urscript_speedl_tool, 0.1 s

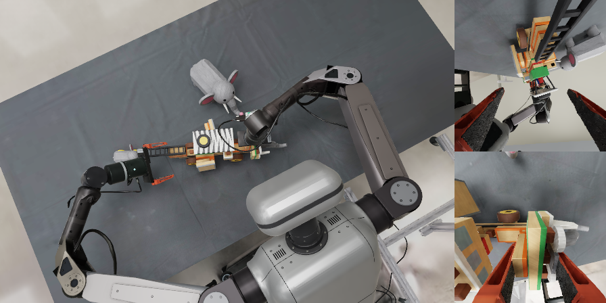R 84 1167 271, 0 100 1, 100 0 8, 47. L -197 1096 201, 77 54 34, -20 -29 93, 99. Camera 1281, 0 98 21, 100 0 0

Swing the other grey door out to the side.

speedl(in_tool([0.000, 0.000, 0.000, 0.00, 0.00, 0.00]), a=5) # right
rq_move(167) # right
speedl(in_tool([0.000, -0.052, 0.013, -0.01, -0.04, -0.19]), a=5) # left
rq_move(0) # left
